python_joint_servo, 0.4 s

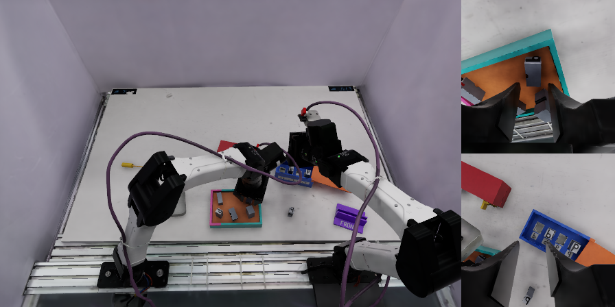R joints 20 69 45 -17 0 13, 318 -184 146, 72 25 -65, 19 -97 -16, 36. L joints -58 119 92 -54 -7 -38, 215 -42 52, 20 -7 -98, -34 -94 0, 40. Camera -172 7 881, 56 1 -83, -2 -100 -2
right.servo_j([0.344, 1.199, 0.793, -0.294, 0.006, 0.223])
right.gripper.move(0.036)
left.servo_j([-1.012, 2.074, 1.607, -0.941, -0.128, -0.660])
left.gripper.move(0.040)

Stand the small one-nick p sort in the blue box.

right.servo_j([0.344, 1.199, 0.793, -0.293, 0.006, 0.223])
left.servo_j([-1.010, 2.083, 1.581, -0.906, -0.128, -0.658])
